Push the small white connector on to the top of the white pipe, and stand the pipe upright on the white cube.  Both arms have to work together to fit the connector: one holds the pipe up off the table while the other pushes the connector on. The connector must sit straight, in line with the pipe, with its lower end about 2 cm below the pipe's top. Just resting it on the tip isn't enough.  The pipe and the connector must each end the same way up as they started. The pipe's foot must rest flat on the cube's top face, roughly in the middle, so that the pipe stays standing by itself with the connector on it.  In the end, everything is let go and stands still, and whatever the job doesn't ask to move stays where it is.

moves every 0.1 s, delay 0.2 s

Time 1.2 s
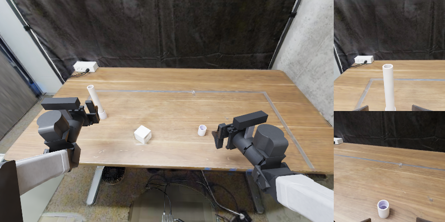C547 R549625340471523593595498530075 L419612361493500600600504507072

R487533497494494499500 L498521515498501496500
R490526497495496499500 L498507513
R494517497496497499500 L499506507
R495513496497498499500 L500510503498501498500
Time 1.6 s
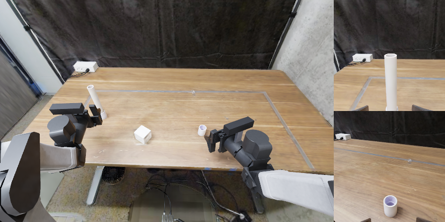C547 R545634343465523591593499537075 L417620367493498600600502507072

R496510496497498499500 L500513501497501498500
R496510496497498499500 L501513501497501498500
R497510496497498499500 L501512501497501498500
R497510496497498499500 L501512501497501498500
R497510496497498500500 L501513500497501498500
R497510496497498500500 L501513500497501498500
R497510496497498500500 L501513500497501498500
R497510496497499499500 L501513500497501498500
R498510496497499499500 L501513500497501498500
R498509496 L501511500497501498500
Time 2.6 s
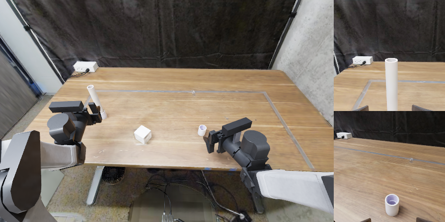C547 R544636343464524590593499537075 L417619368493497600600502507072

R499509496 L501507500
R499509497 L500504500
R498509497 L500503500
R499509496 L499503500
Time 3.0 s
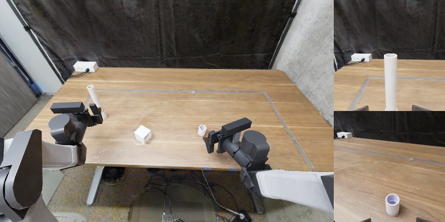C547 R544636342464524590593499538075 L417622368494499600600501506072

R499509497 L499503500
R498509496 L499503500
R499509497 L499503500
R499509497 L499503500
R499509497 L499503500
R499508497 L499503500
R499508497 L499502500
R499507497
R499507497
R499507497
R495511507 L499500511
R491516517 L499499521
R489516526 L500498529
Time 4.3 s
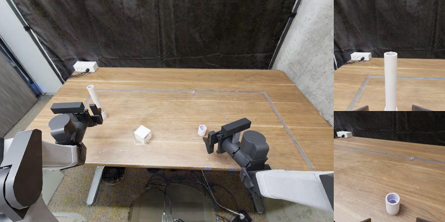C547 R544637342464525590593499538075 L417622368494500600600500506072

R489512530 L500498530
R491510529 L503498529
R492510526 L504499526
R494509521501502501495 L503501521
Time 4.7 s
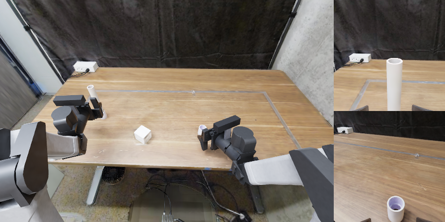C547 R539643350461527588591500540075 L415622377495500600600500505072

R495508518501502501495 L502501518
R498506512 L502501513
R499504509 L502501509
R500501506 L503501505
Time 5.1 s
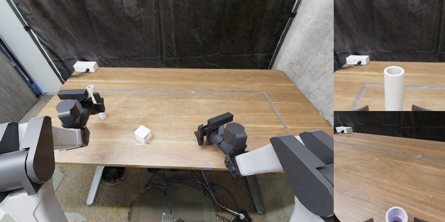C547 R537646357461526588591499541068 L415622384496500600600500504072

R500500505 L504501504
R500501504 L504502503
R500501504 L504502503
R500501504500502501460 L503502503500498500460
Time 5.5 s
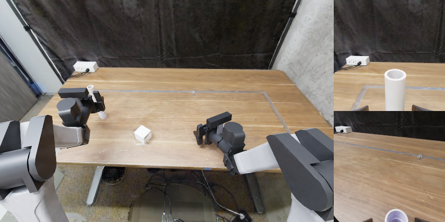C547 R537647358461526588591499541069 L415622386495500600600500505072

R501500503500502501460 L503502502500498500460
R501500503500502501460 L504502502500499500460
R501500503500502501467 L504501502500499500464
R501500503500502501470 L504501502500499500476
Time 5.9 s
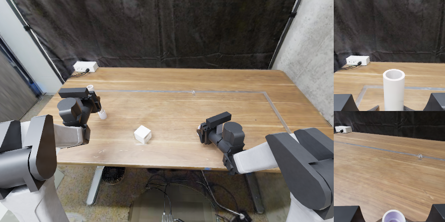C547 R536647358461526588591499541032 L415622386495500600600500505031

R501500503500502501470 L504501502500499500477
R501500503500502501470 L504501502500499500477
R501500502 L504501502500499500478
L503502501
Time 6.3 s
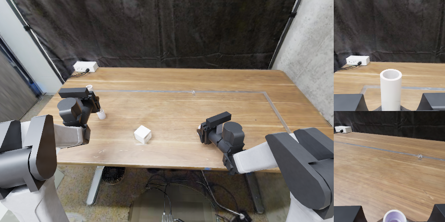C547 R536647358461526588591499541031 L415622386495500600600500505024

L502502500
hold
hold
hold
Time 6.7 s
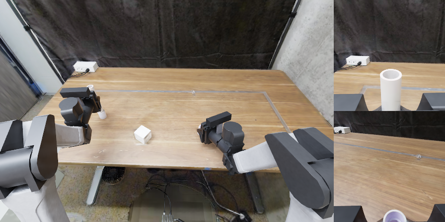C547 R537647359462526589592499539031 L416622387494500600600500506024

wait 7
R500486500 L500488499
R499472499 L501474499
R496446497498495499490 L511452494500505500490
R493421498500490500490 L521431488502511501490
R486398502504485501490 L540424480507518502490
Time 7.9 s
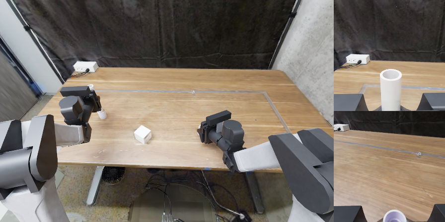C547 R537647357462532587592501539031 L416622386494504600600499506024

R481393500506480502490 L556423474511525502490
R478401494504479501490 L569442466509529502490
R477411489502478500490 L575472459504530501490
R473413486502478500490 L576490456501530501490
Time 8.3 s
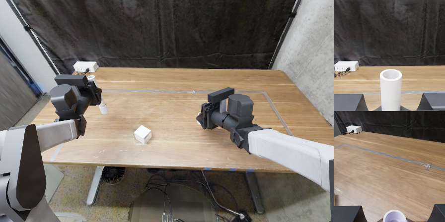C547 R532622357452538579586505550031 L427605381509502600600500491023

R470411484502477500490 L575494455500530501490
R469409484503477501490 L574487455502530501490
R466413485503477501490 L573482454504530500490
R466426485500477501490 L572483453504530500490
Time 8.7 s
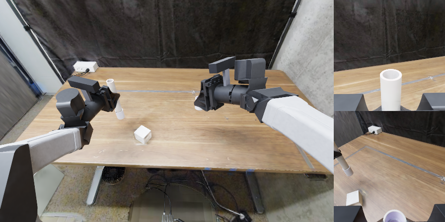C547 R525596353439544566576510564031 L450604370537503593593499463023

R466433485498477500490 L571486452503529500490
R459451483501482501490 L570486451503529500490
R453466481505486503490 L568486451503529500490
R457492477502491502490 L562488454502527500490
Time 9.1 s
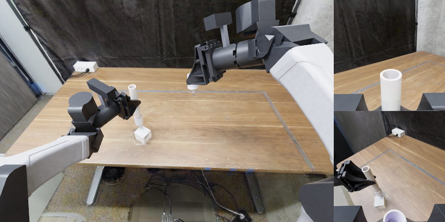C547 R514571349427547549562514577030 L474602357563502578578499437023

R465509480499496501490 L556490456502524500490
R481516487 L545490462502520500490
R494512487497502499490 L536490467502517499490
R502498490 L522489475502512499490
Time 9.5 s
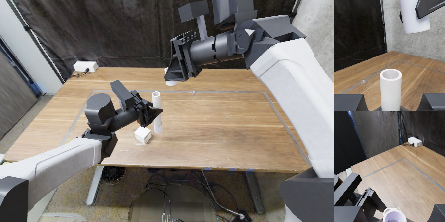C547 R498568345420543542551512585030 L495601345582501558558499418023

R506490490 L514489480502509499490
R506488490 L507489486502506499490
R506490491 L503489489502504499490
R505493491 L501489491503503499490
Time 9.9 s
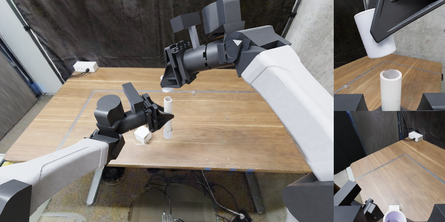C547 R496571344421545542553514584030 L503601340588501548548499412023

R505494492 L500489492503502499490
R505494492 L500489492503502499490
R505493492 L500489492503502500490
R505493492 L500489492503502500490
R505493492 L500489492503502499490
R505493492 L499488492503502499490
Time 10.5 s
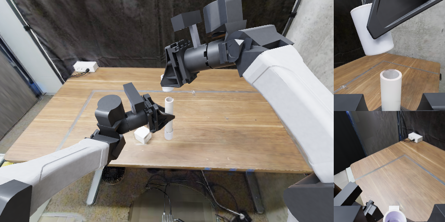C547 R496571344421545542553514584030 L503601339588501547547498412023

R505493492 L499488492503502499490
R504494492 L499488492503502499490
R503496495 L499488492503502499490
R502500498 L499488492503502499490
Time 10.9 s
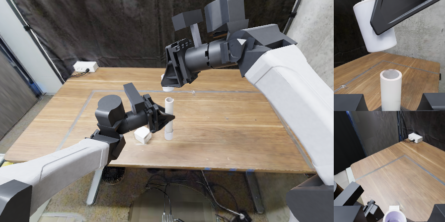C547 R497570343421544543553513584030 L503601339588502547547498412023

R501503500 L499488492503502499490
R501504500 L499490493503502500490
R501503500 L499494495
R501503500 L499500497
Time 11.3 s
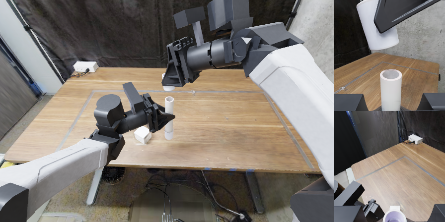C547 R497568342421544543553513584030 L503599338589500546546500411023

L499502499
L499502499
L499502499
L499502499
L499502499
L499502499
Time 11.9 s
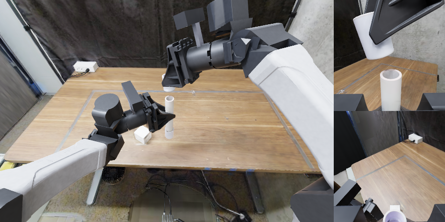C547 R497569342421544543553513584030 L503598337589499545545501411023

hold
hold
hold
hold
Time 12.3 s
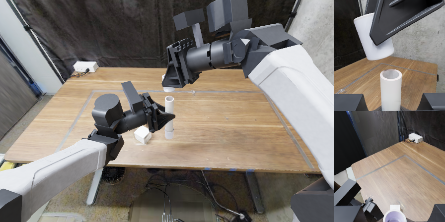C547 R497569342421544543553513584030 L503598337589500545545500411023

hold
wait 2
R499502499
R499504497
R499506495
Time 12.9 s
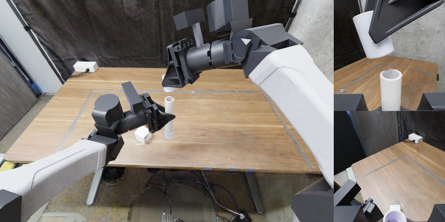C547 R497569342421544543553513584030 L503598337589500545545501411023

R499507494
R497507493
R497506493
R497507494
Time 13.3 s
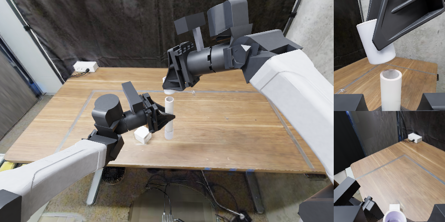C547 R497571341421544543553513584030 L503598337589500545545501411023

R498508496
R498506497
R498506497
R498506498
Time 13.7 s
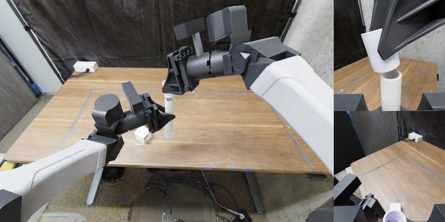C547 R497573340421544543553513584030 L503598337589500545545501411023

R499507496
R499507496
R499506494
R499506494
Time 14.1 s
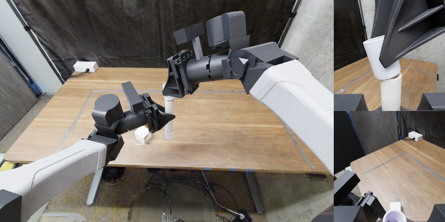C547 R497575339421544544553513584030 L503598337589500545545500411023

R499507493 L500498501
R499508494 L499498502
R499508495500500500490 L499498502
R499507496503500502490 L500498502
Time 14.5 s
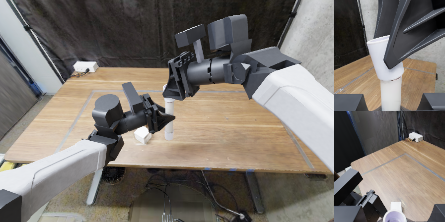C547 R498576338421543544553512584030 L503598336590500544544500410023

R500506496506500503490 L500498502
R500506496507499503490 L500498502
R500508496507499503490 L499498502
R500511497506499503490 L499498502
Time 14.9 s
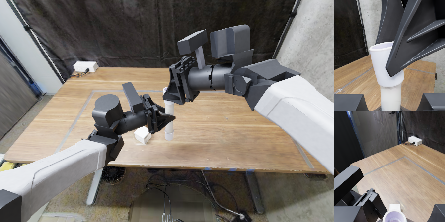C547 R498577337420538547553508584030 L503598336590500544544500410023

R500513498504499502490 L499498502
R499513499503499501490 L500498502
R499512499 L500498502
R499511499501499500490 L500498502
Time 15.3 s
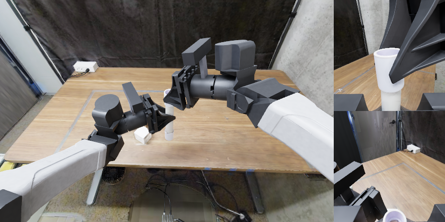C547 R498579337419530550553503585030 L503598336590500544544500410023

R499512500 L500498502
R499514500 L500498502
R499517500 L500498502
R498520500 L500498502
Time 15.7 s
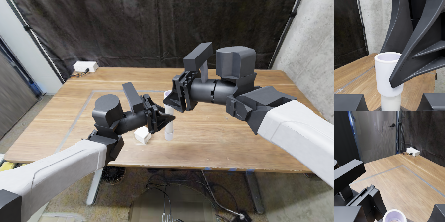C547 R498580337418527551553501585030 L503599336590500544544500410023

R498522501497499498490 L500498502
R499524501496500498490 L499498502
R499527500496499497490 L499498502
R499529500495499497490 L500498501
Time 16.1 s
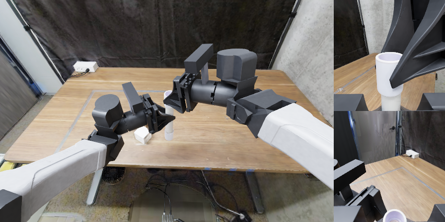C547 R498580337418524551553499585030 L503599336590501545545500410023

R499532500494499496490 L501498501
R499535501493499496490 L501497501
R500500500500500500490 L500497501
L500496501
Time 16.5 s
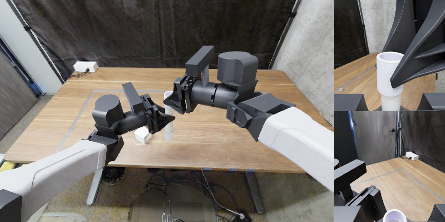C547 R498581337417522552553498585030 L503599336589501545545500411023

L500496501
R500502500 L501497501
R499503500 L501497501
R499502500499500500520 L501497501
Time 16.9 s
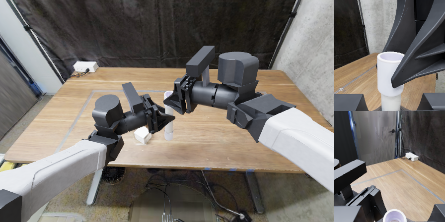C547 R498580337417522552553497585030 L503599337589501545545500411023

R500502500499500500520 L500497501
R499502500499500500519 L500497501
R499503500 L500497501
R499503500 L501497501
R499503500 L501497501
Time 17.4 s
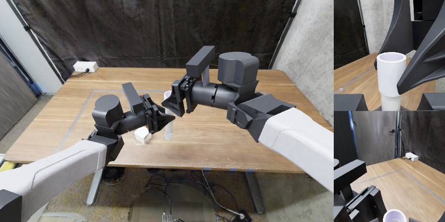C547 R498580337417522552553497585050 L503599337589501545545500411023

R508502495499499499524 L500497501
R517500489499499499524 L500497501
R530500480496499494512 L492497505500498499490
R541498476494498489500 L483497509500497499490
R541496477494496485500 L468497515500494499490
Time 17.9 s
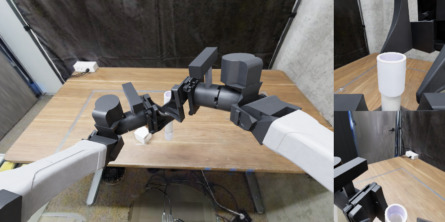C547 R501581334418525552553499585075 L503599337589501545545500411023

R536487483497494483500 L458497519499492500490
R528482489501493486500 L455497519499492500490
R522485496504493488500 L456496519499493500490
R514493501503495491500 L460496518500494499490
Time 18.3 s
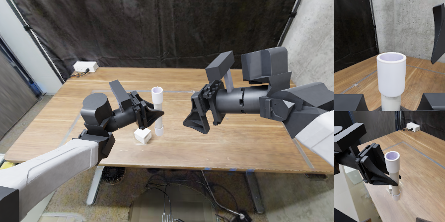C547 R516584323425548545554506584074 L492599343584501554554500416023

R509499504502495493500 L465498518500495500490
R505500508502497496500 L474505515499497500490
R503499510503498497500 L481512513499498499490
R501498509502499498500 L489513510
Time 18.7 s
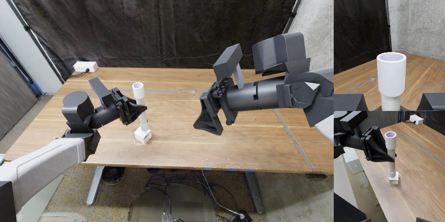C547 R520582319428555542551502586074 L477598348578501562562500422023

R501498508 L494514506497500499490
R501498508 L498514503496501499490
R501499508 L500511502496501499490
R500499509 L500511501496501499490
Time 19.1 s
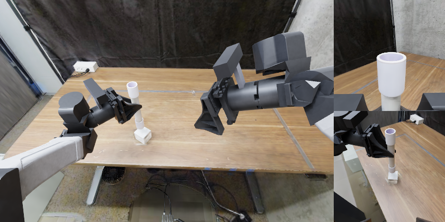C547 R521582319428556541550501586074 L473600351576499565565502424023

R500499509 L500511501496501499490
R500499508 L500511501496501499490
R500499508 L500511501496501499490
R500499508 L500511501496501499490
R500499508 L500511501496501499490
R500499508 L500510501497501499490
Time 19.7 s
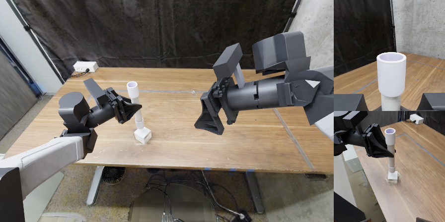C547 R521582319428556542550501586074 L473600351576499564564502424023

R501500506 L500506500
R501500504 L500503499
R501499502 L500502499
R501499502 L500502499
